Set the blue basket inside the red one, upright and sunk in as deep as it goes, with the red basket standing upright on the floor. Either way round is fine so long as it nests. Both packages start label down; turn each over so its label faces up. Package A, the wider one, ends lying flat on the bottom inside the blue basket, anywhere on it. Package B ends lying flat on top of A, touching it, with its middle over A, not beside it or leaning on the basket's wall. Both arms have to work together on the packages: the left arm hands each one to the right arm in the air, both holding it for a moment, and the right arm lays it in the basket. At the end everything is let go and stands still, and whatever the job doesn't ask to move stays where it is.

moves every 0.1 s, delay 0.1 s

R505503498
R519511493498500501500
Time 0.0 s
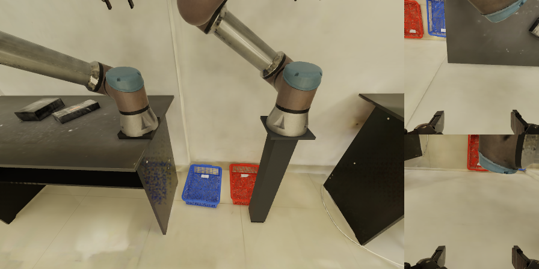C536 R599495454503587549400500506088 L415495460502588547400500503087

R539525484495501502500
R562543473492501503500
R583563459488501505500
R596584444486501507500
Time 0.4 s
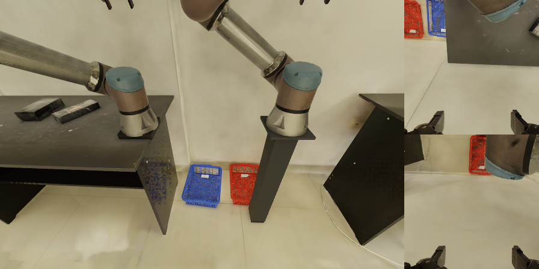C536 R610502450502589545400499507088 L415495460502588547400500503087

R577571453488501506500
R578588442487501508500
R573604431486500509500
R556586442489500508500
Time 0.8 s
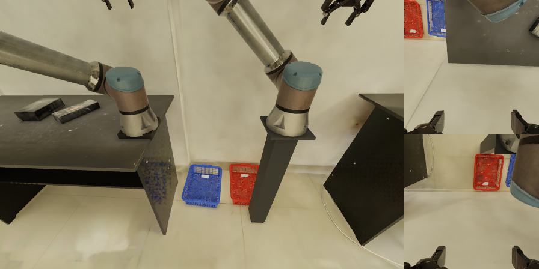C536 R630521437497594535401494508088 L415495460502588547400500503087

R551604431487499510500
R540617423486499512500
R528596437489499510500
R516609431488498512500
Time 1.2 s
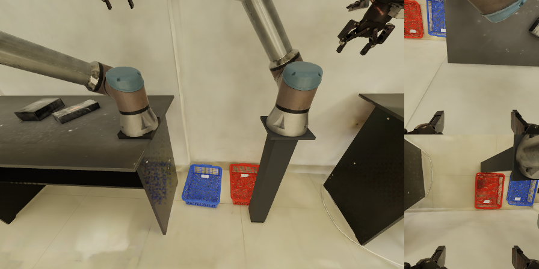C536 R644550419488596523401486509088 L415495460502588547400500503087

R501615429489497514500
R496592444491498511500
R482597442491497513500
R469596445492497514500
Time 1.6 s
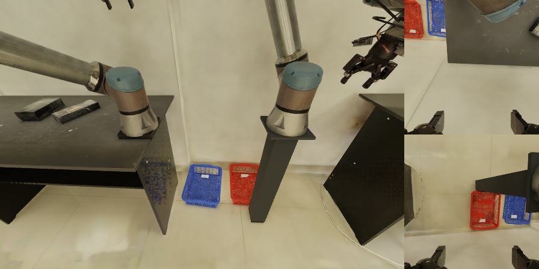C536 R644571405479597516403478508088 L415495460502588547400500503087

R457596447492496515500
R449590453493496515500
R446577462494496514500
R450561472496497512500
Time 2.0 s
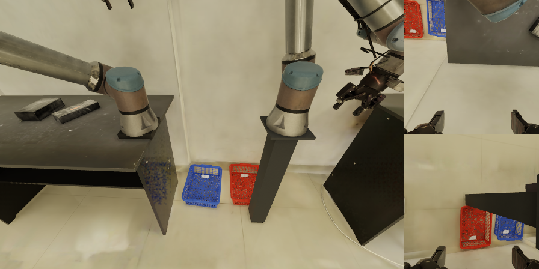C536 R635594393467594508406467507088 L415495460502588547400500503087

R461543481497498510500
R473527489498499506500
R484515494499499504500
R492507497
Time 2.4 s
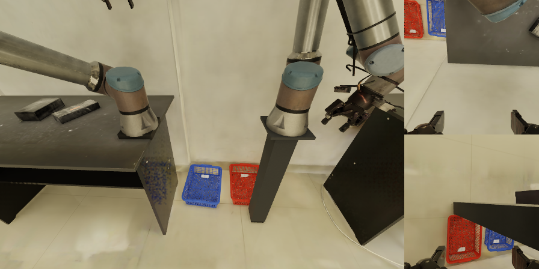C536 R626604388460592506409460507088 L415495460502588547400500503087

R496503499
R498502500
hold
L507507501497502501500
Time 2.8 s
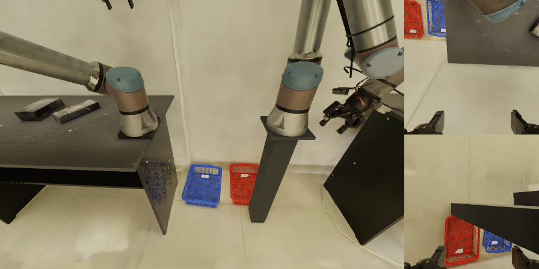C536 R625604388460591505409459506088 L415495460502588547400500503087

L526525503490509505500
L552554502479519510500
L578586496467530515500
L568577495470527513500
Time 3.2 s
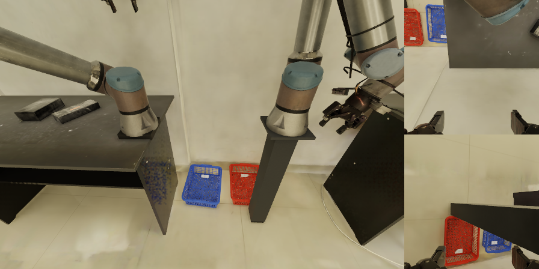C536 R625605388459591505409459506088 L422503461502593537401496513087

L578599480461533515500
L580614462453538517500
L564594464461531514500
L562606445454534515500
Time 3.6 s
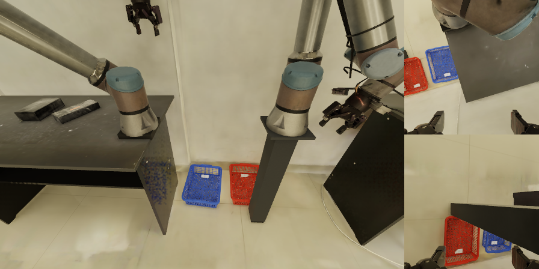C536 R625605388459591505409459506088 L442527456495600505410493543087

L552607429449533516500
L538585439459526513500
L530583428456525513500
L519574426457522513500
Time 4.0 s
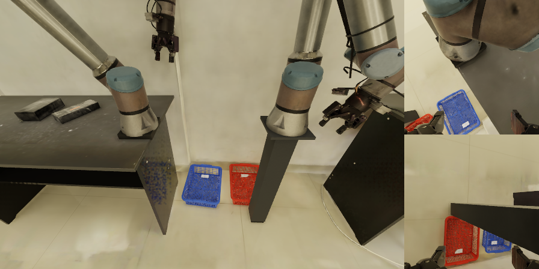C536 R625605388459591505409459506088 L454551442480594471424504565087

L512565427459519512500
L506550439467514510500
L502533457477509507500
L500519474487505504500
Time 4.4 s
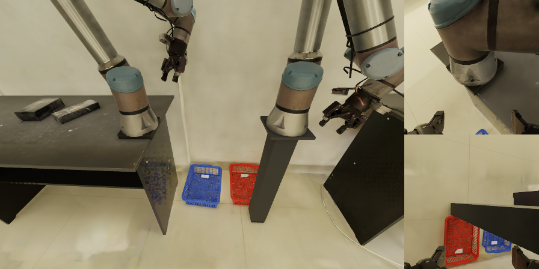C536 R625604388459591505409459506088 L457565426466578448433519572087

L500510486493503502500
L500505494497501501500
L500502497
hold
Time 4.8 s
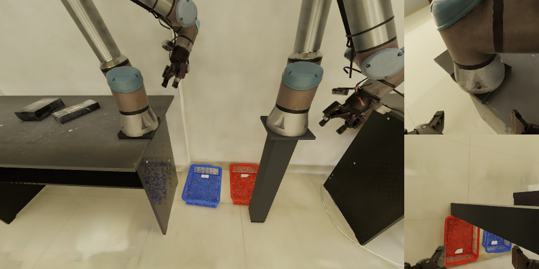C536 R625604388459591505409459506088 L457567422464575444434522572087

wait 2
L502501501500501499500
L507505504500503498500
L515511508500507496500
L525518513499511493500
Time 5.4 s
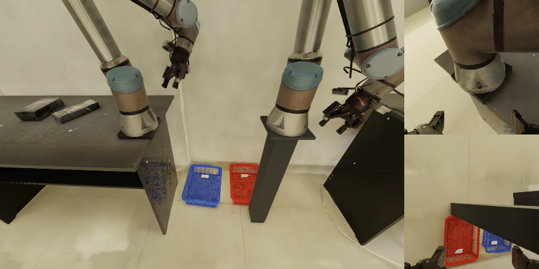C536 R625604388459591505409459506088 L458569423463575444436523573087

L536527518499516490500
L547536522499521487500
L557546525498526484500
L566557526498530481500
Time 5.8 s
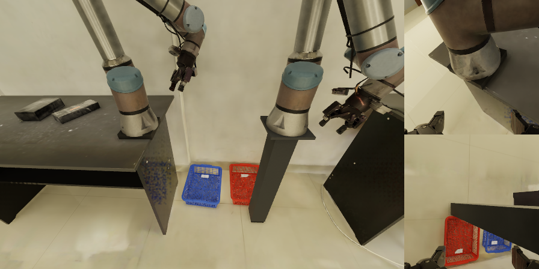C536 R625604388459591505409459506088 L466575427462577449448529581087

L574567526498534479500
L580577525497538478500
L584587522497541477500
L587596518497544477500
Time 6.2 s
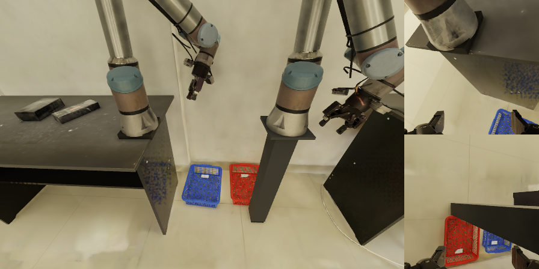C536 R625604388459591505409459506088 L486595434463583459484538591087

L567577512498535482500
L566583508498537482500
L565590503498539482500
L568603500497544480500
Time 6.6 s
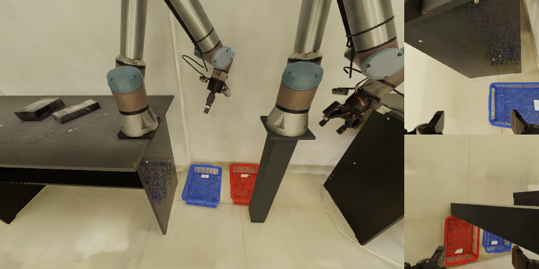C536 R625604388459591505409459506088 L501612436465588468515539591087

L568615495497548479500
L551591495498538484500
L547595491498540484500
L541599487499541484500
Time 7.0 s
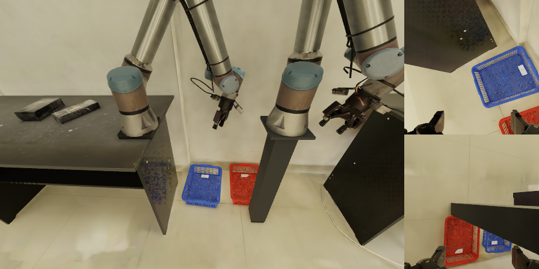C536 R625604388459591505409459506088 L517640435470593479555535575087

L538608484499545483500
L533614480499548483500
L526615479500549484500
L517611478500548485500
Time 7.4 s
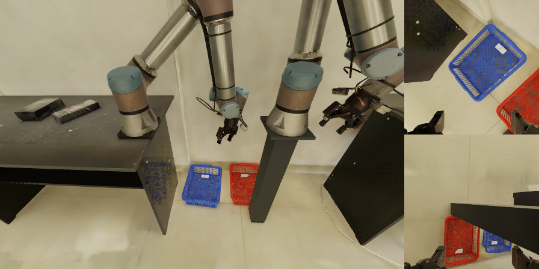C536 R625604388459591505409459506088 L525663431476596487581528552087

L509605478501546486500
L502596479501543487500
L496587481501539488500
L492576483501535489500
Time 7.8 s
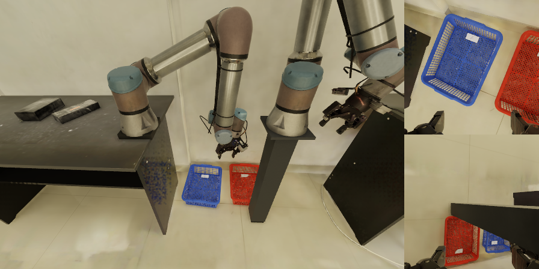C536 R625604388459591505409459506088 L527690425485599496598516514087

L489565486501531491500
L488553489502526492500
L489541491502521494500
L492529494501515496500
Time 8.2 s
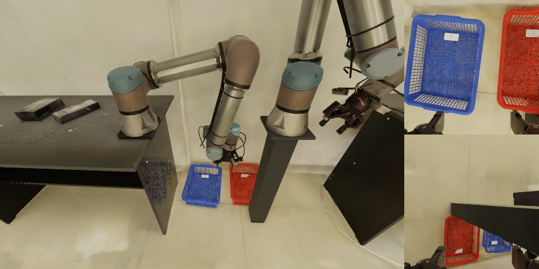C536 R625604388459591505409459506088 L524703422490600500599510493087

L495518497501510497500
L498510498500506499500
L500505500
L501502500
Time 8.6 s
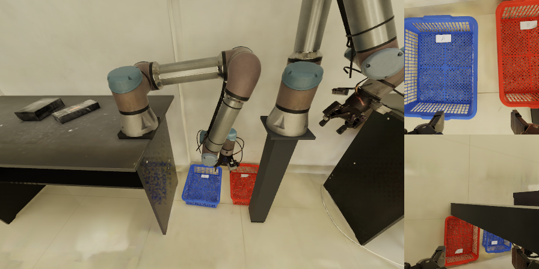C536 R625604388459591505409459506088 L523707421492600501599508485087

hold
hold
hold
hold
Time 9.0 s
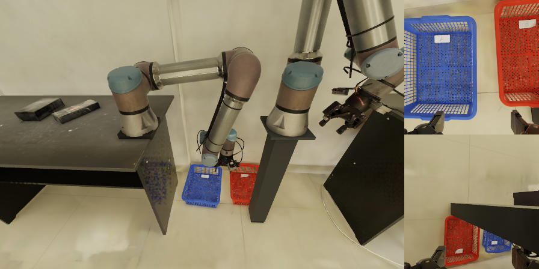C536 R625604388459591505409459506088 L523707421492600501598508484087

hold
L500506503500499500487
L500511505500499499487
L499517507500499499487
L499520508
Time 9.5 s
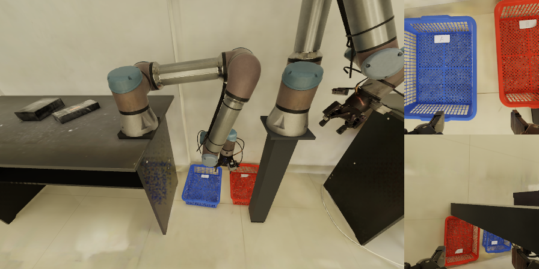C536 R625604388459591505409459506088 L523709422492600501599508485075

L500522508
L500522509
L500523509
L500523509
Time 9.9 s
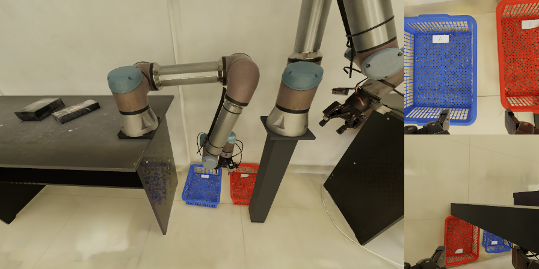C536 R625604388459591505409459506088 L523714424493600501599507485074

L500518507
L499519507501500500486
L499519508501500500486
L499521508501500500486
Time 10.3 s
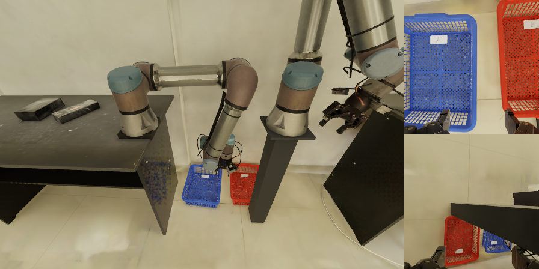C536 R625604388459591505409459506088 L523720426493600501599507485068

L499522509
L499523509
L499523509
L499523509
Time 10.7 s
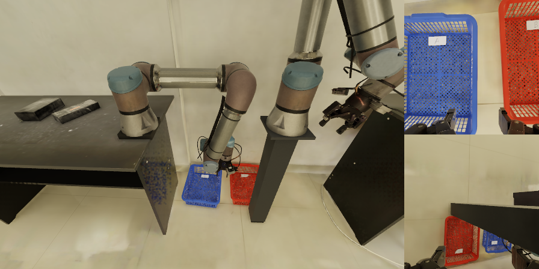C536 R625604388459591505409459506088 L523724428493600501599507485060

L499523509
L499518508
L499518508500500500494
L499519508500500500494
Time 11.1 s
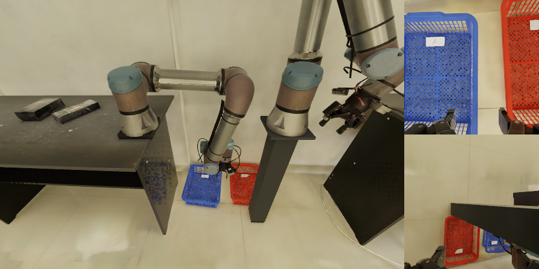C536 R625604388459591505409459506088 L523729430493600501599507485060

L499521508500500500494
L499522509
L499523509
L499523509
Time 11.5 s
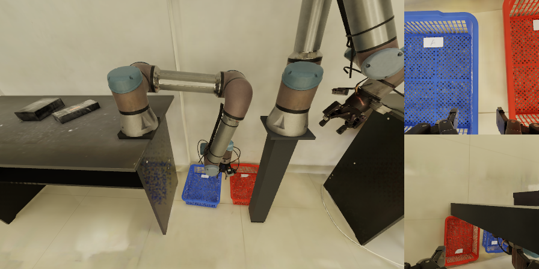C536 R625604388459591505409459506088 L523734432493600501599507485054

L499523509
L500523509
L500519507
L500519507
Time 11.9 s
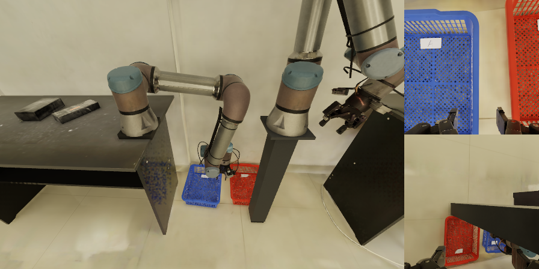C536 R625604388459591505409459506088 L523740434493600501599507485054

L499519507
L499521508
L499522509
L499523509
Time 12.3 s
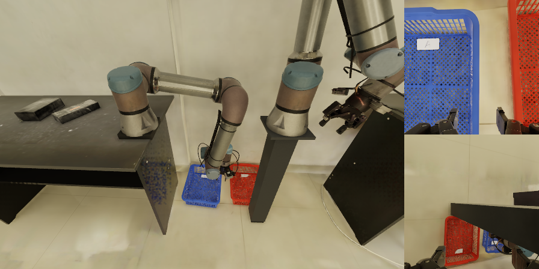C536 R625604388459591505409459506088 L523744435493600501599507485054

L499523509
L499523508
L499519507
L499518505
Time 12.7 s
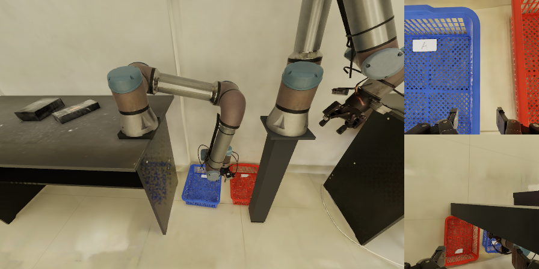C536 R625604388459591505409459506088 L523750437493600501599507485054

L499517504
L499516502
L499516502
L499515501
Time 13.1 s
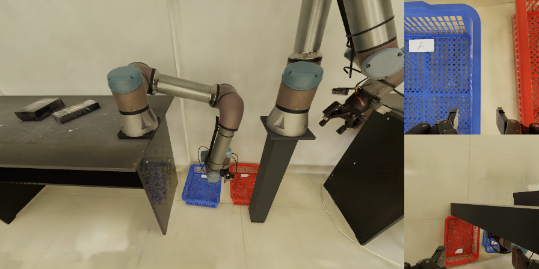C536 R625604388459591505409459506088 L522754438493600501599507485054

L499514501
L499512501
L499511501
L499510501
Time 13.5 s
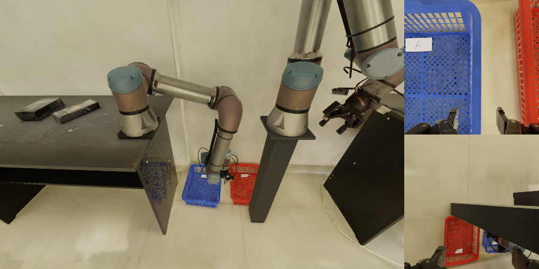C536 R625604388459591505409459506088 L522757438493600501599507485054

L499509500
L500509500
L500508500
L500507500
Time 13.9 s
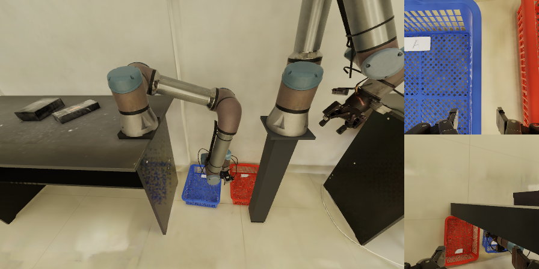C536 R625604388459591505409459506088 L522759438493600501599507485054

L499506500
L499505500
L499505500
L499505500
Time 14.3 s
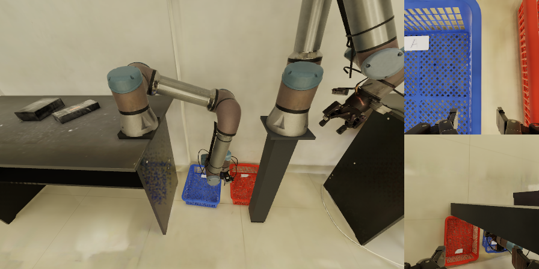C536 R625604388459591505409459506088 L522760438493600501599507485054

L500505500
L500504500
L500504500
L499504500
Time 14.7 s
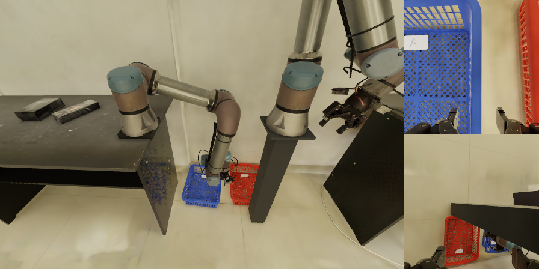C536 R625604388459591505409459506088 L522762438493600501599507485054

L499504500
L499504500
L499505500
L500504500
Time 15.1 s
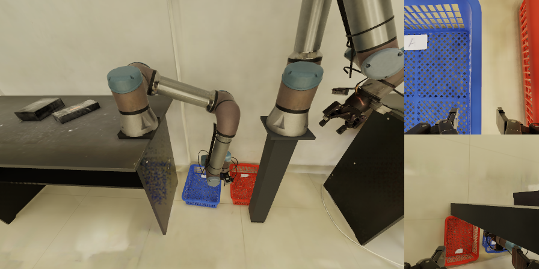C536 R625604388459591505409459506088 L522762438493600501599507485054

L500503500
L500502500
L499501500500501500460
L499501500500501500460
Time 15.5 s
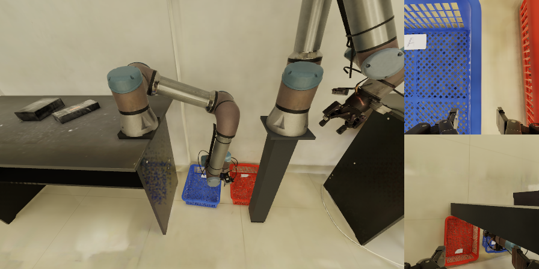C536 R625604388459591505409459506088 L522763438493600501599507485054

L499500500500501500460
L500500500
L500500500500500500460
L500500500500500500475
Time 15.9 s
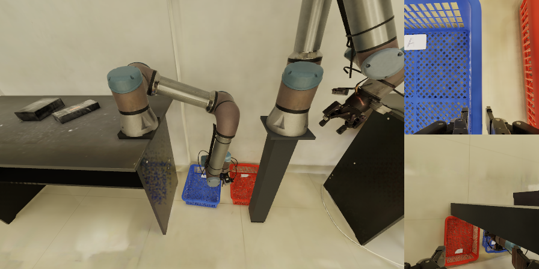C536 R625604388459591505409459506088 L522763438493600501598507484015

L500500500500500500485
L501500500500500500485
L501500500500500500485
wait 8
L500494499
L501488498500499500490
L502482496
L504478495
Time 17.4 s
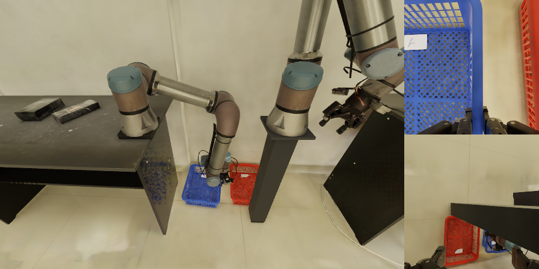C536 R625604388459591505409459506088 L522762438493600501599508485015

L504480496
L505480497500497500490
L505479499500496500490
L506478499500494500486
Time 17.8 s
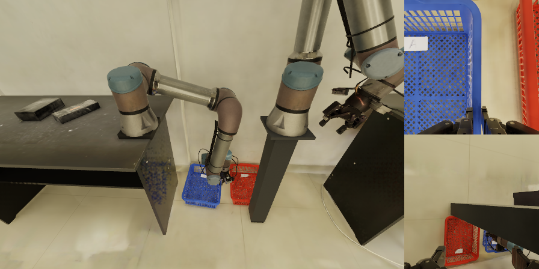C536 R625604388459591505409459506088 L523757437492600501599508486010

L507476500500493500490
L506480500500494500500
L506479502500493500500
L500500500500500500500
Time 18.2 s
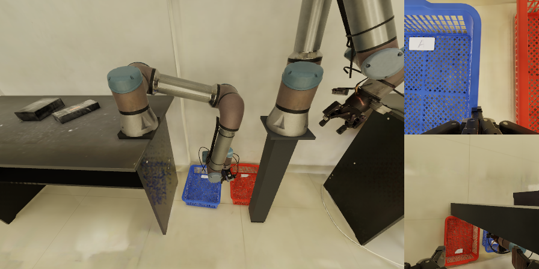C536 R625604388459591505409459506088 L524752437492600501599508491000

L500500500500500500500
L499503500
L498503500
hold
